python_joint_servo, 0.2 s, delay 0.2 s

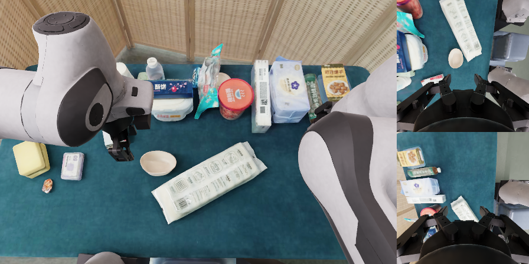R joints 1 -41 1 -153 0 114 46, 338 -241 321, 3 0 -100, -100 0 -3, 85. L joints -4 -27 -6 -150 -8 113 33, 334 174 262, -17 -6 -98, -98 -12 18, 61. Camera 157 -3 832, 36 2 -93, 9 -100 1
right.servo_j([0.014, -0.710, 0.009, -2.667, 0.002, 1.982, 0.804])
right.gripper.move(0.085)
left.servo_j([-0.062, -0.479, -0.103, -2.618, -0.140, 1.974, 0.577])
left.gripper.move(0.061)

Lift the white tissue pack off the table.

left.servo_j([-0.097, -0.256, -0.156, -2.505, -0.244, 2.001, 0.437])
